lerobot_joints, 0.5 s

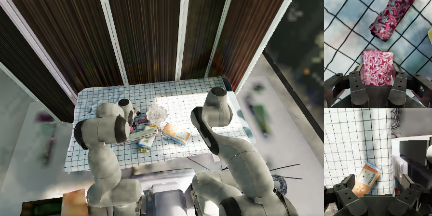R joints -1 -40 -1 -153 0 113 46, 332 -259 299, -1 1 -100, -100 4 1, 85. L joints 2 23 -4 -134 4 157 -1, 515 223 22, 0 0 -100, -76 -65 0, 49. Camera -127 25 1241, 54 -4 -84, -8 -100 -1
{"right_j1.pos": -0.7, "right_j2.pos": -39.6, "right_j3.pos": -1.1, "right_j4.pos": -153.2, "right_j5.pos": 0.0, "right_j6.pos": 112.8, "right_j7.pos": 45.7, "right_grip.pos": 100, "left_j1.pos": 1.5, "left_j2.pos": 23.1, "left_j3.pos": -4.2, "left_j4.pos": -133.7, "left_j5.pos": 4.0, "left_j6.pos": 156.7, "left_j7.pos": -1.2, "left_grip.pos": 58}

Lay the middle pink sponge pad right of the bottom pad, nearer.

{"right_j1.pos": -0.7, "right_j2.pos": -39.6, "right_j3.pos": -1.1, "right_j4.pos": -153.2, "right_j5.pos": 0.0, "right_j6.pos": 112.8, "right_j7.pos": 45.7, "right_grip.pos": 100, "left_j1.pos": 1.4, "left_j2.pos": 21.1, "left_j3.pos": -4.4, "left_j4.pos": -134.5, "left_j5.pos": 3.7, "left_j6.pos": 155.5, "left_j7.pos": -1.2, "left_grip.pos": 11}
